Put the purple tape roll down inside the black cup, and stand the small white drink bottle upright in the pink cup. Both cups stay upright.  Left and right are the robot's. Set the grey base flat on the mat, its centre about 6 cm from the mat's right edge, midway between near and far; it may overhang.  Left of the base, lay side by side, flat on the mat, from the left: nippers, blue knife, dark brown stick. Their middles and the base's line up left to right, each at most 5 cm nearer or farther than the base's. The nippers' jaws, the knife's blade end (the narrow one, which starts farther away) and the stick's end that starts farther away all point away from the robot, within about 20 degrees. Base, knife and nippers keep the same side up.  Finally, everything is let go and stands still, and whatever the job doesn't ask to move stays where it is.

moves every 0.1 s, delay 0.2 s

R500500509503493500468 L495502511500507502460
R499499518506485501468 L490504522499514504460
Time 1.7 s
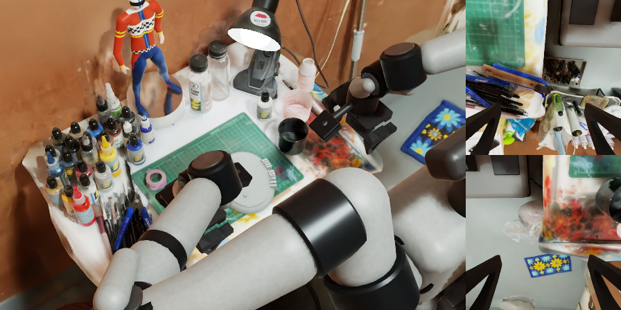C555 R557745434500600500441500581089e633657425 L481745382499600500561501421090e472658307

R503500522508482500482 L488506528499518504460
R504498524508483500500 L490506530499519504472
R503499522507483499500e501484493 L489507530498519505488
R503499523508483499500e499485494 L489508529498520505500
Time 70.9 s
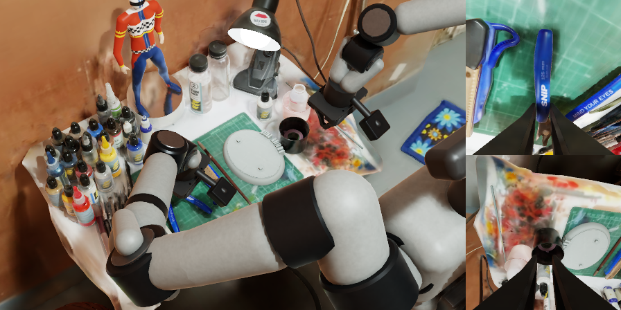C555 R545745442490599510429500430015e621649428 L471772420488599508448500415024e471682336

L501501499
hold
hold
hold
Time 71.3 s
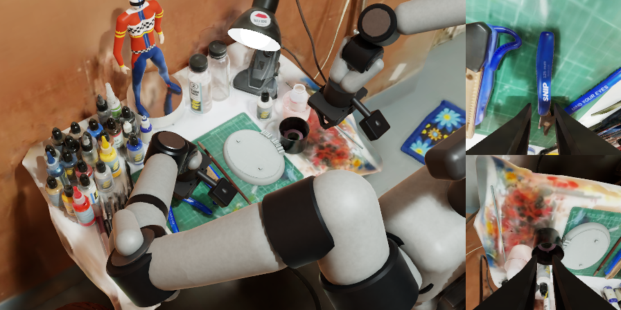C555 R545745442490599510429500430015e621649428 L472773420488599508448501415024e471681336

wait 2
L500490500
L500480500
L501471499500503500500
L499466498500505501500
L502461493499510501500
L506457490499514501500
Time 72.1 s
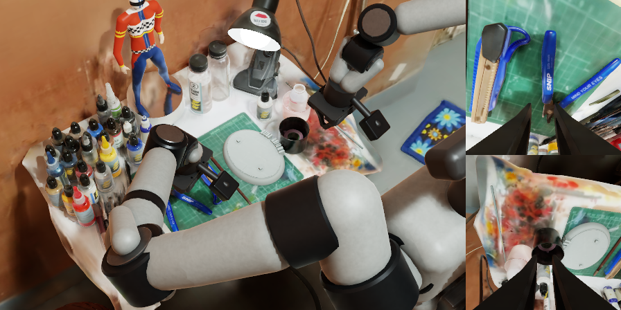C555 R545745442490599510429500430015e621649428 L473764420490599510445503416024e470676334

L511459485499516502500
L514463480499516502500
L515474478498513501500
L513481481499510501500
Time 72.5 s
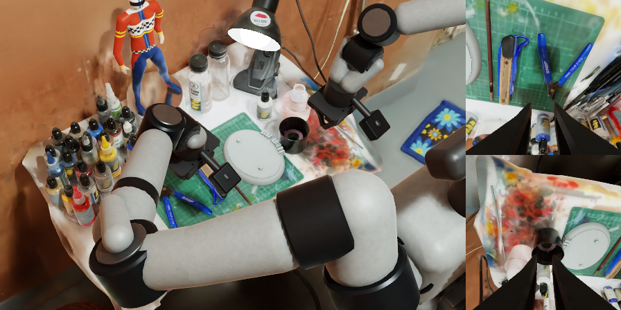C555 R545745442490599510429500430015e621649428 L478748416491599512429502430024e469666329

L507490488499505500500
L502496495
L500499498
L499499498
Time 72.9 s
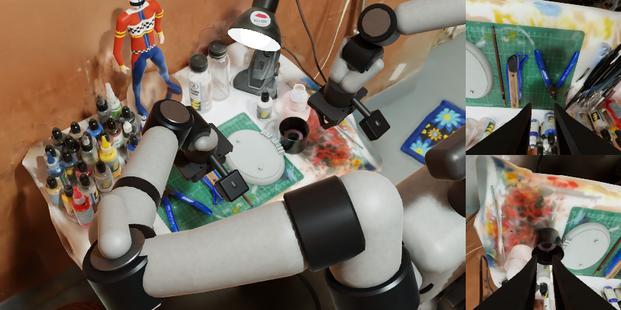C555 R545745442490599510429500430015e621649428 L482743411491599512423501436024e469661325

L499499498
L499499498
hold
hold
hold
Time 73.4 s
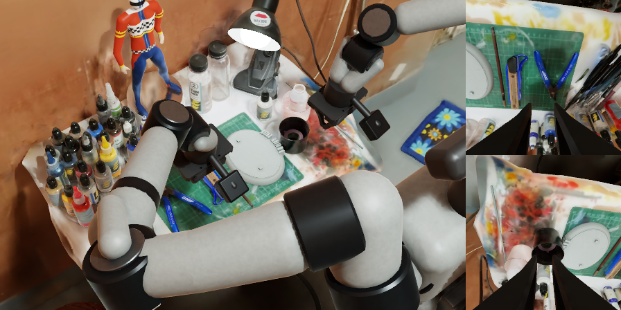C555 R545745442490599510429500430015e621649428 L482743410492599511423501436024e469661325

hold
hold
hold
hold
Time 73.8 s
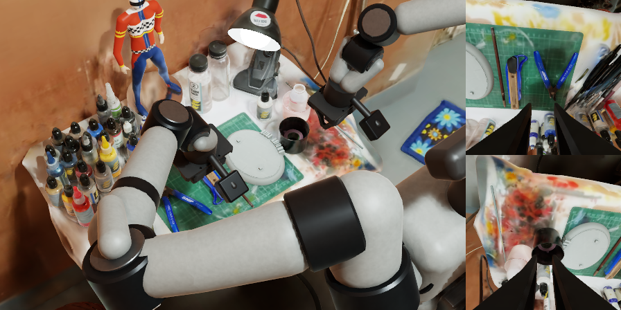C555 R545745442490599510429500430015e621649428 L482743410492599511423501436024e469661325

hold
hold
hold
hold
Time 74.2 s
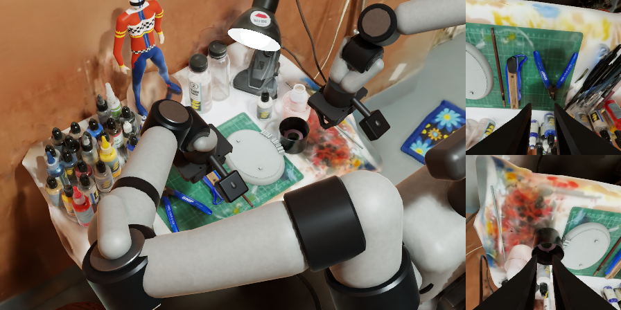C555 R545745442490599510429500430015e621649428 L481743410492599511423501436024e469661325

hold
hold
hold
hold
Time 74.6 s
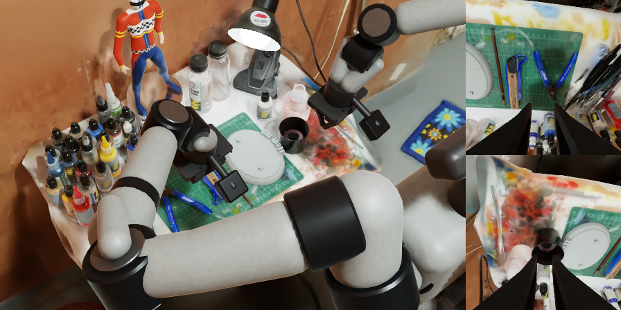C555 R545745442490599510429500430015e621649428 L481743410492599511423501436024e469661325

done
